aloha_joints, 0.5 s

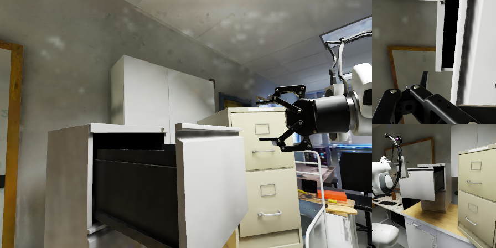R joints 20 -86 -11 -160 -26 165 -77, 316 32 106, 98 21 0, 0 0 -100, 87. Camera 130 442 73, 75 -66 8, -66 -75 -4
[0.348, -1.498, -0.197, -2.796, -0.462, 2.878, -1.347, 1.00]

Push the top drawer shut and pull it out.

[0.366, -1.536, -0.222, -2.839, -0.470, 2.893, -1.358, 1.00]
